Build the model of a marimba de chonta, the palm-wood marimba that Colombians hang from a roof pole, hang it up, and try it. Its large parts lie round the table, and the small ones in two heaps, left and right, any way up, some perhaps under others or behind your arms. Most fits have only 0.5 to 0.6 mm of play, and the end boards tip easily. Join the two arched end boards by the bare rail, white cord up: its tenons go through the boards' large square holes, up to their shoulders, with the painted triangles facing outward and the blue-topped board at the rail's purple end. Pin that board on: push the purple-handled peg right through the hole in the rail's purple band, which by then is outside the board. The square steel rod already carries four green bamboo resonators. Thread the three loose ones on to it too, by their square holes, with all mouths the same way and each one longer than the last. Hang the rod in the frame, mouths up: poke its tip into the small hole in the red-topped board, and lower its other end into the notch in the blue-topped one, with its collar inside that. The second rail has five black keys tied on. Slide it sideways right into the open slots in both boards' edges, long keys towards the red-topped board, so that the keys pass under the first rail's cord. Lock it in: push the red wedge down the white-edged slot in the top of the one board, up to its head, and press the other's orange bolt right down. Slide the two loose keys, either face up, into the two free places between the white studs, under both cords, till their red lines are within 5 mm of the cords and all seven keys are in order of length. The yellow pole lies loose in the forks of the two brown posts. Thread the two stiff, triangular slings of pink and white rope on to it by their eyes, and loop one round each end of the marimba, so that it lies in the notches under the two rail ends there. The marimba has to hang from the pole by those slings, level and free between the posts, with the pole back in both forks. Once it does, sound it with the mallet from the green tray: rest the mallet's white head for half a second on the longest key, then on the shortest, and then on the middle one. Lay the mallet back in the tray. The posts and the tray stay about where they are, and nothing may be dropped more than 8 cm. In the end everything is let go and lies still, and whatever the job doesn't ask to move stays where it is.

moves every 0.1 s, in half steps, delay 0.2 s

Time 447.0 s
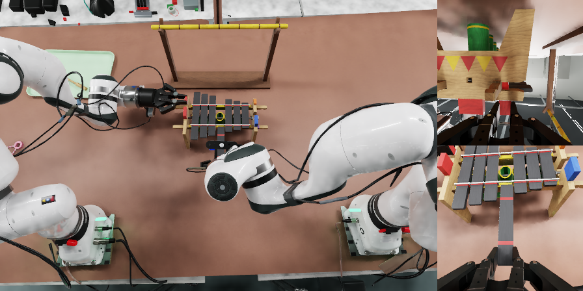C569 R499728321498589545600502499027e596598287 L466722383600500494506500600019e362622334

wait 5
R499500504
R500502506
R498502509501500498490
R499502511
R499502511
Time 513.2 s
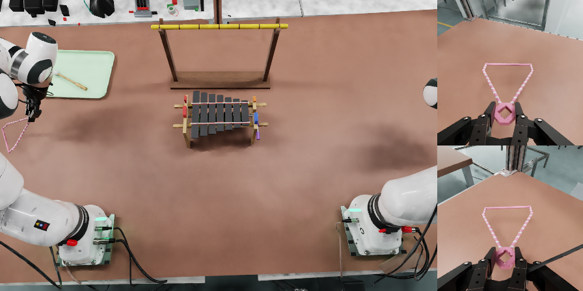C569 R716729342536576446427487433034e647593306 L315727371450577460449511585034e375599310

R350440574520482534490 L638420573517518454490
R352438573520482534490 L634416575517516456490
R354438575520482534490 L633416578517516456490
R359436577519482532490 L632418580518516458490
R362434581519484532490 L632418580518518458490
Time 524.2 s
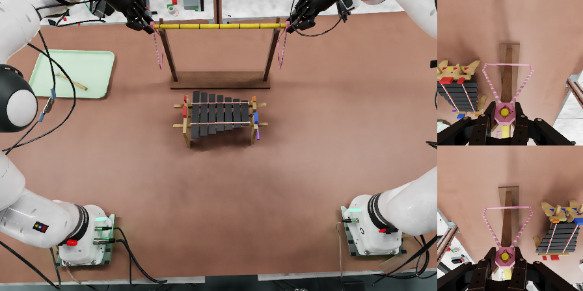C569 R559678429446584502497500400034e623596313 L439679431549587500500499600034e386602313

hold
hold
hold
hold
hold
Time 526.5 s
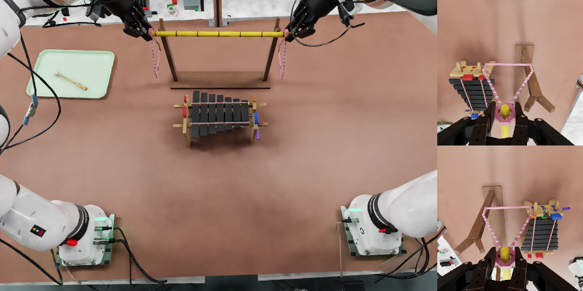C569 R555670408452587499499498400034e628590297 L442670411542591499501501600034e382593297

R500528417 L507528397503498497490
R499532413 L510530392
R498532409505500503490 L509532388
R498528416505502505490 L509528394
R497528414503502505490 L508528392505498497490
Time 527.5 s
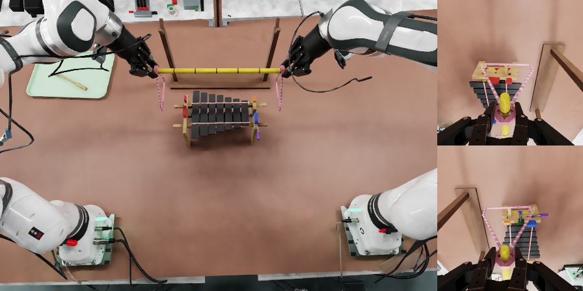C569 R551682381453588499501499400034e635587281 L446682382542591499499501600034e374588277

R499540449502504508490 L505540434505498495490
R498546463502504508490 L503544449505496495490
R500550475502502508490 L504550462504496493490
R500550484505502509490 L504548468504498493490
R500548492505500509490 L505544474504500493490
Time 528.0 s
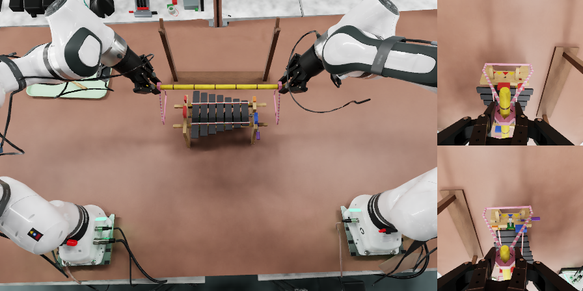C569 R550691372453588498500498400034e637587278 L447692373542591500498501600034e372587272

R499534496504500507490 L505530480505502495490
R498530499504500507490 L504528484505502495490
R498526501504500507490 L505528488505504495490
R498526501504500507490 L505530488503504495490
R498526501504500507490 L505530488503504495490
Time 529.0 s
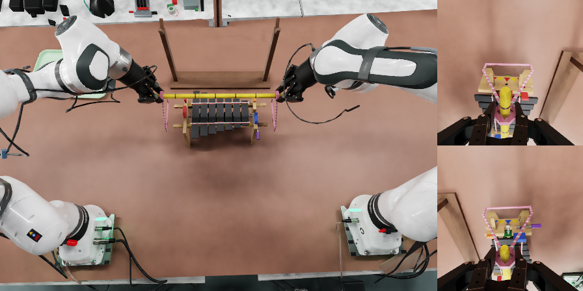C569 R550700371452588498500498400034e634587281 L447700372542591500497501600034e374588275

R502508499504502507490 L503510489505502495490
R502506499504502507490 L503508489505502495490
R504506499504500507490 L503508487503502495490
R504506499503500505490 L503508487503502495490
R504504499 L501506487503502495490
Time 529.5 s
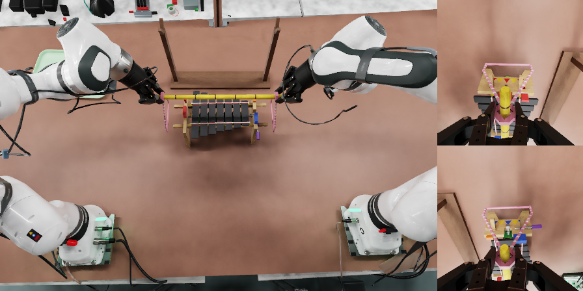C569 R550701372452588498500498400034e634587282 L448701372542591501497501600034e374588275

L499502490
L498498492
L498494494
R501496498 L499492496
R501496498 L499490496
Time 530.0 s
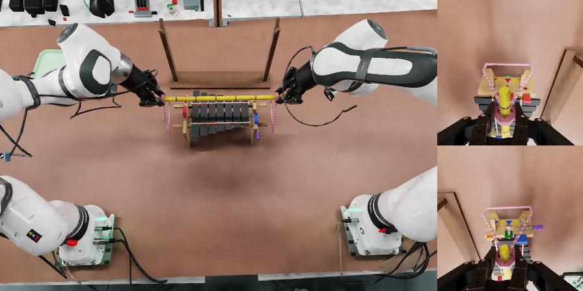C569 R550702372450587499500499400034e634587282 L448703371544590501498500600034e374588275

R501496498 L499492496
R499496498 L499494496
R499496498
R499496498
R501498498
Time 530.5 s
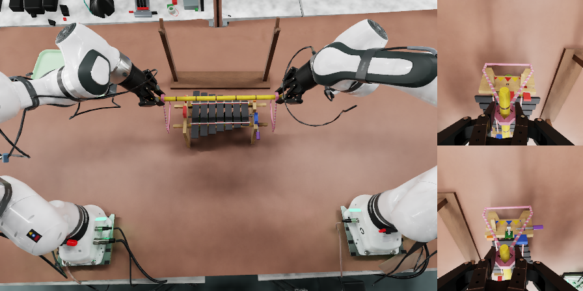C569 R550702372450587499500499400034e634587282 L448702371544590502498499600034e374588274

hold
hold
hold
hold
hold
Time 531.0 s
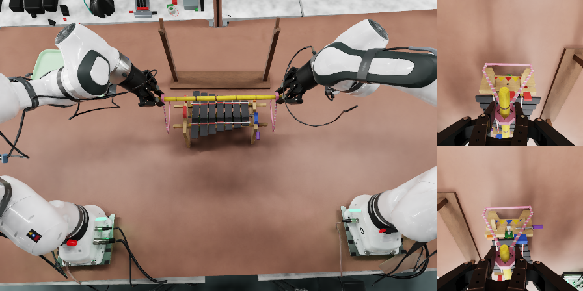C569 R550702371450587499500499400034e634587281 L448702370544590502498499600034e373588274

hold
R487502499 L511504501
R477504500 L521504501
R467504501 L532504502
R462504504 L536506505
R458504507 L538506508
R466506511 L531506514
R467506515 L531506516
R465508518498506499490 L532508518
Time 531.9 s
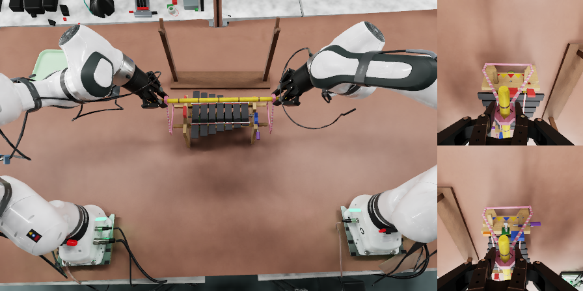C569 R546701369450586499502500400034e634587281 L452701368545589501500499600034e374588274

R463508518498506499490 L536508519
R462508519498506499490 L538510519
R462508519498506499490 L538510519
R466508520498506499490 L532510518
R472508518498506499490 L528510517
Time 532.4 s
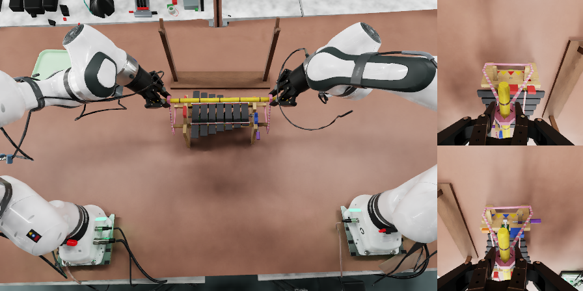C569 R544701369450586500502501400034e633587282 L454701369545589501500499600034e375588274

R476508519498506499490 L523508517
R480508518496506499490 L521508517
R480508518496506499490 L519508516
R480508518 L519508516
R481508515 L518508514
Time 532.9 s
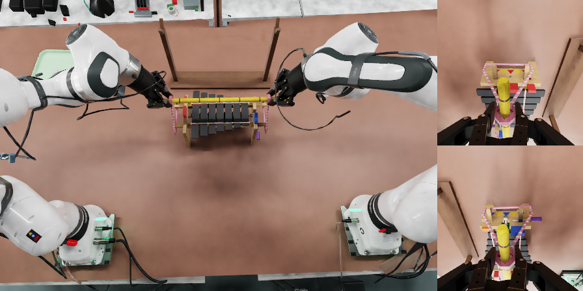C569 R542701369449586500501501400034e632587283 L455701369545589501499499600034e376588276

R487508512 L511506511
R494506508 L505504509
L499500504
R504498499 L496498501
R505494497 L495496497
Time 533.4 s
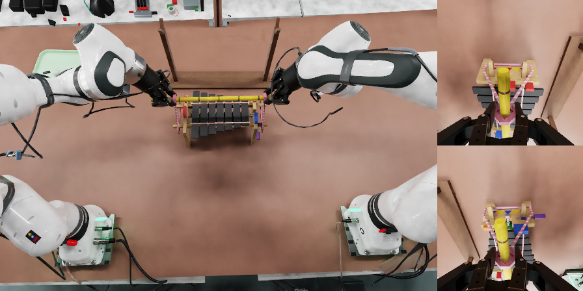C569 R539703372450587499499499400034e629588285 L458703371544590501498500600034e378588278

R505494497 L497496495
R505494497 L497496495
R505494497 L497496495
R505494497 L497496495
R505494497 L497496495
R505496497 L497496495
R505498495 L497496495
R504502493 L497496495
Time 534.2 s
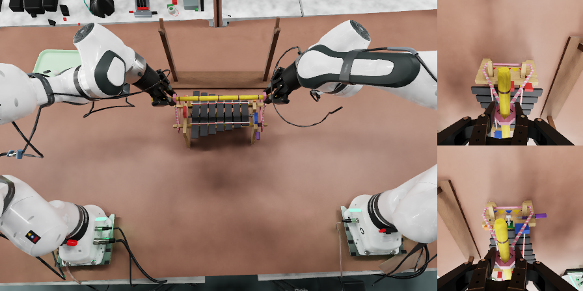C569 R539702372450586500499499400034e629588286 L458703371544590501498500600034e378588278

R504504493 L497498495
R504504493 L497498495
R505502495 L497500495
L497502495
L497502495
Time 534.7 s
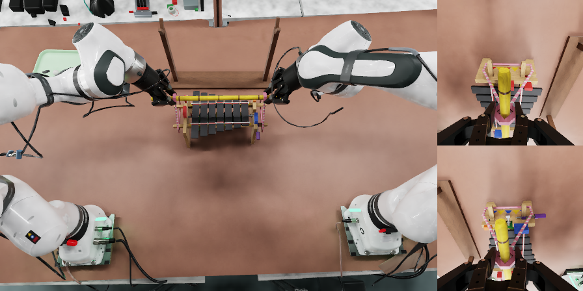C569 R540702371450587500499499400034e630588285 L458702371544590502498499600034e378588278

L497502497
hold
hold
hold
hold
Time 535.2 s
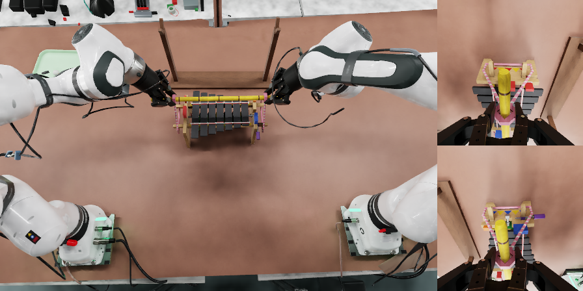C569 R540702371450586500499499400034e630588284 L458702371544590502498499600034e377588277

R500492500 L498490501
R498482501 L498480501
R498474501 L498474501
R500472500 L498472501
R500472500 L499474502
R502476501 L499476502
R503476503 L499476504
R501472504 L500472508
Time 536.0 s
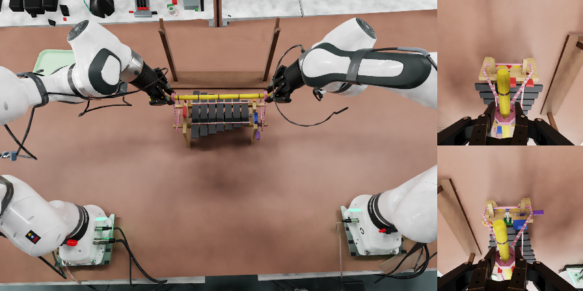C569 R540698371448586500498499400034e632587283 L458698370545589501499499600034e375588275

R499460504 L500460508
R498450507 L501450510
R499444511503496497490 L502442514
R499440513 L500438515
R499452513 L500450516
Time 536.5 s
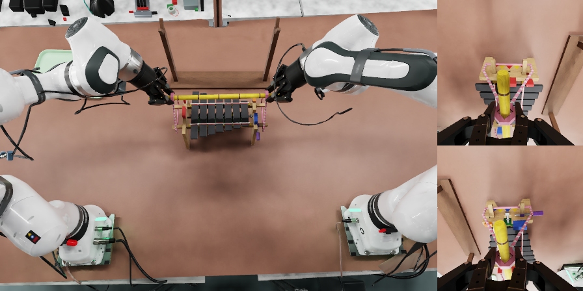C569 R540695370449586499498498400034e633587281 L457695369544590500499500600034e374588274

R497464513 L500462516
R497476513 L500474516
R497482513 L500480516
R497484513 L500482516
R497484513 L500482516
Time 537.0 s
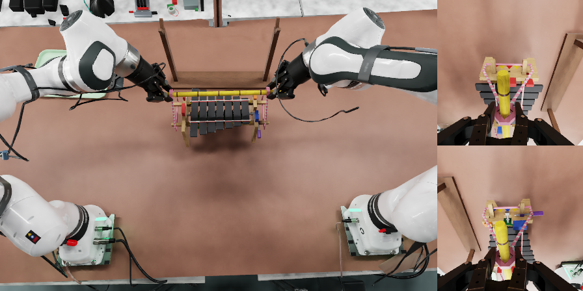C569 R540691370449586499499499400034e635587279 L458691369544590501499500600034e373587272

R497484511 L499488513
R498490509 L500496508
R500496506 L501502502
L502504499
R501504502 L502506499
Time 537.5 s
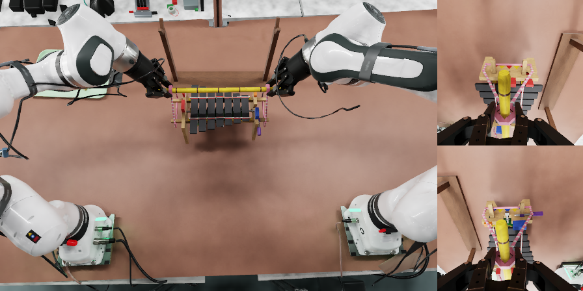C569 R540688371450586500500500400034e635587279 L457688371544590501498499600034e373587272

R499504502 L500506500
R499504502 L500504500
R499504502 L500504500
R499504502 L500504500
R499504502 L500504500
L500504500
L500504500
L500504500
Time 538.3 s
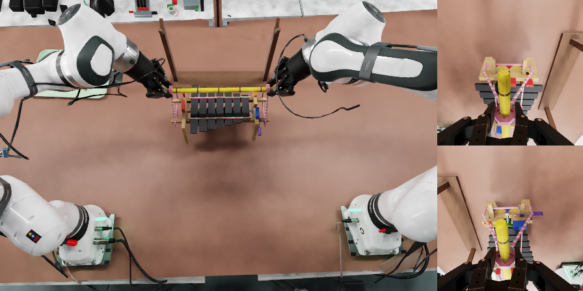C569 R540689371450587499500499400034e635587279 L458688371544590501498499600034e373587272

hold
hold
hold
hold
hold
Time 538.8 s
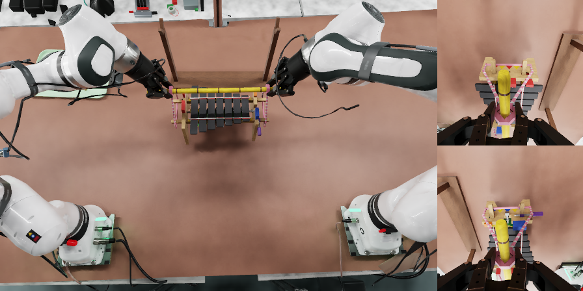C569 R540689371450587499500499400034e634587280 L457689370544590501498500600034e373587272

R499482525 L499482527
R499466550 L498466552
R498452571 L500450575
R499448581496502501490 L499442589
R498448583 L501444595
R498450583 L501446597498502501490
R497452582 L503448596
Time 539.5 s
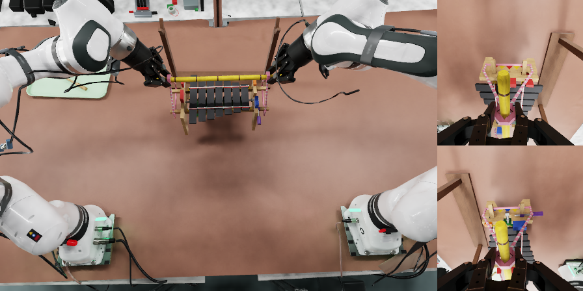C569 R540680382449586501500501400034e632587284 L456681381544590503498498600034e375588276

R497452582498502499490 L503450596
R497458580 L503454596498504501490
R497464580 L503460596
R496474578 L503472595
R496482578 L504480592
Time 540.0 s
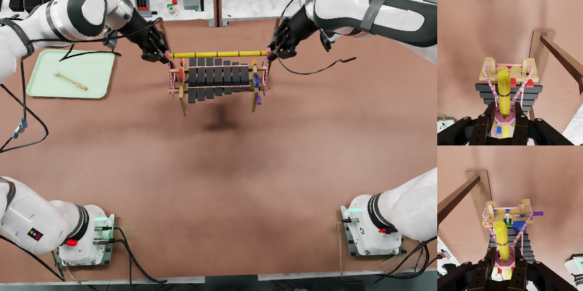C569 R540671399449586502499501400034e627589293 L456671398544590502497499600034e381590287

R496490578 L506490590501506502490
R498496577 L508494589500506500490
R498500577 L507496587500506500490
R498502577 L507498587500506500490
R500502577 L507498587499506498490
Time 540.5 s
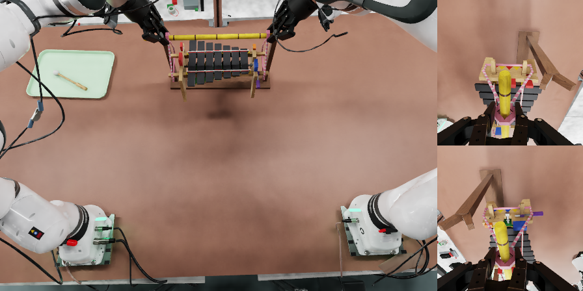C569 R540669412449586502497500400034e623592302 L456669411543590502497499600034e385594297

R498500571 L507498581499506498490
R499500556 L508496566499506496490
R498500546 L509498556501506496490
R500502537 L511498547501506496490
R500502531 L511498541500506494490
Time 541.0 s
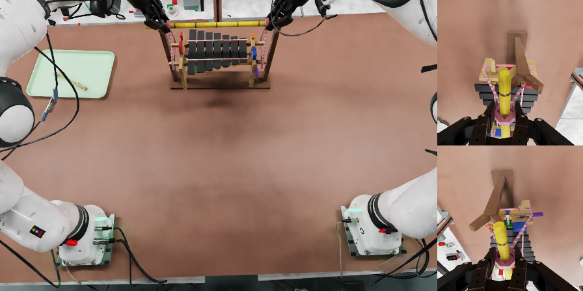C569 R540670425450587502496500400034e618597312 L455670425542591502497499600034e390600308

R500500525 L511496534498506494490
R498500517 L512496528498506494490
R499504511 L512500520500506494490
R499510504 L512506513500506494490
R498514501 L511510509500506494490
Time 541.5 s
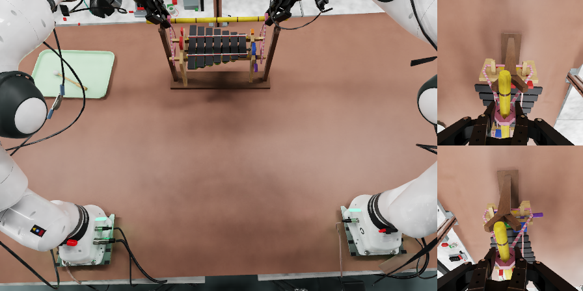C569 R540670430451587502496500400034e617600316 L455671429541591502498499600034e391603313

R498514499499496504490 L511510509500506494490
R498508499499496504490 L511506509500504494490
R498504499501496504490 L511502509502504491490
R498500499501496504490 L511496509502504491490
R498498499501496504490 L511494509502504491490
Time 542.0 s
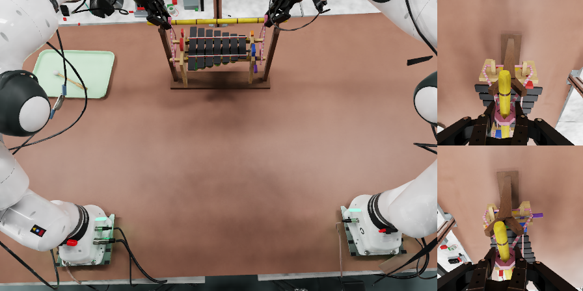C569 R540673430451587501496499400034e616600317 L455673429541591501498500600034e392604314

R498498499501496504490 L513494509502504493490
R498498499501496504490 L513494509502504493490
R498498499501496504490 L512496507502504493490
R495498497499496504490 L512498505501504496490
R493498496 L509498504
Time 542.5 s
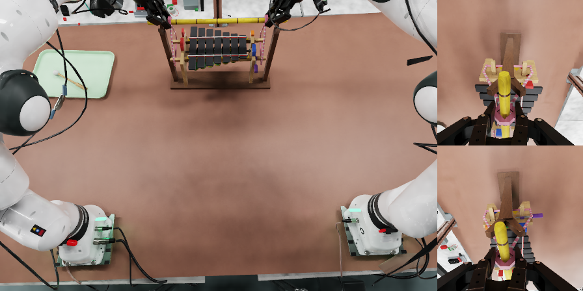C569 R541673430451587501497500400034e616600317 L456673430543590501499499600034e392604314

R490498494 L509498502
R490498494 L508498498
R490496494 L507496496
R490496494 L507496494
R491496496 L507496494
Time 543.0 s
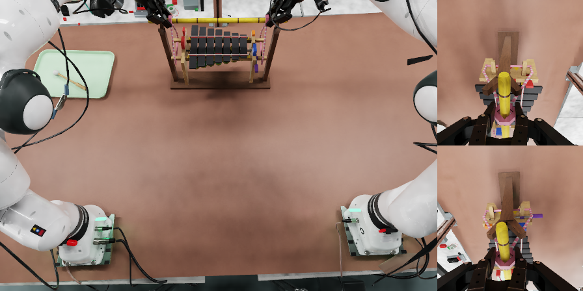C569 R541673430451587500498499400034e616600317 L456673431543590501500499600034e392605315

R493496498 L507498496
R494498500 L505500497
R496498499 L505500497
R496498501
R496498501
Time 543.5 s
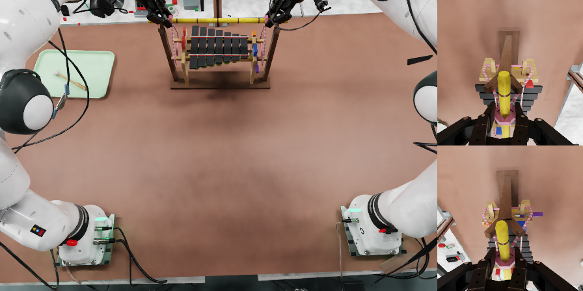C569 R540673430450586500498499400034e616601317 L457672431544590501500499600034e392605315

R496498501
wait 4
R501510502 L498510499
R499520502 L498518499
R499518502 L498518499
R499522502 L498522499
R501522504 L498522499502498499490
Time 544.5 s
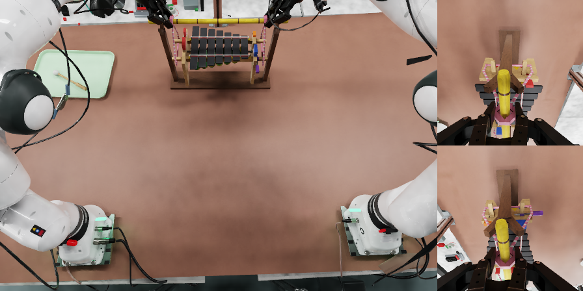C569 R539674429450586499499498400034e616601318 L457674430544590500500500600034e392605315

R501520504 L498520499
R502520506 L498520501
R503520503 L498520501
R503520503 L496520501
R502520501 L498520501
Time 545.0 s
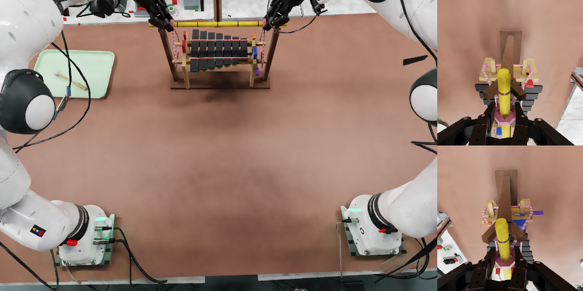C569 R539677430450587498499497400034e615602319 L457677430543590500500501600034e393605315

R504516501 L498516501
R504512499 L498510501
R506510498 L499506502
R506510500 L499504502
R506510500 L499504502
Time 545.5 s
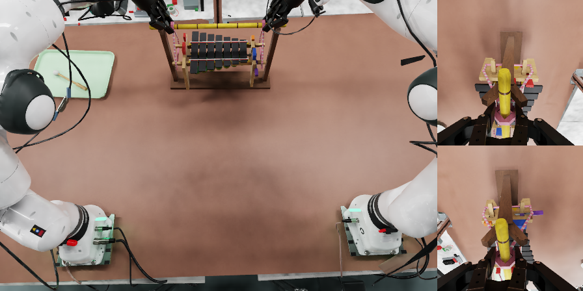C569 R539678430450587498499497400034e615602319 L457679430543590500499501600034e393605315

R506510500 L499504502
R506508498 L500504500
R507506496 L499504496
R507506496 L498504494
R507506496 L498502494
R506504498 L499502496
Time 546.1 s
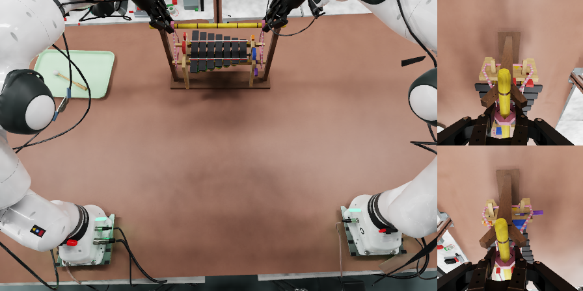C569 R539679430449586500498499400034e615602319 L457679431544590501500499600034e393605315

R506502498 L499502496
R506502498 L499502496
R506502498 L499502496
R506502498 L499502496
R506502498 L499502496
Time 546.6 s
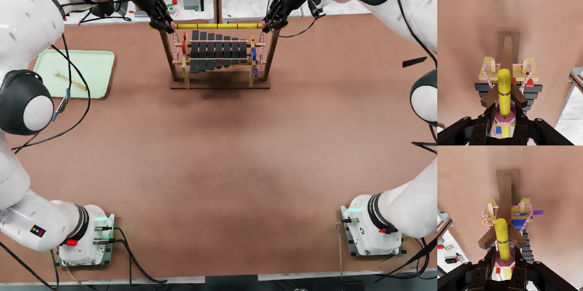C569 R539679430449586500498499400034e615601318 L457679431544590502499498600034e392605315

R506502498 L499502496
R506502498 L499502496
R506502498 L499502496
R506502500 L499502496
R504500499 L499502498
R502500499 L500500500
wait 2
R502500499500500500518 L500500500500500500518
R502500499500500500518 L500500500500500500518
R502500499500500500518 L500500500500500500518
R502500499500500500514 L496500501500500500510
L489500505
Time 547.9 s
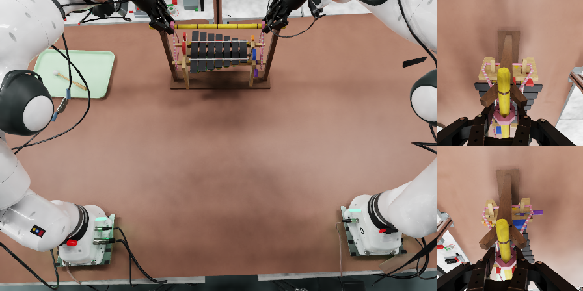C569 R539679430449586500498499400051e615601318 L458679430544590501500498600052e392605315

R495498495 L486500508
R495498495 L487500506
R495498495 L491500505
R495500495 L496500501
R495500497
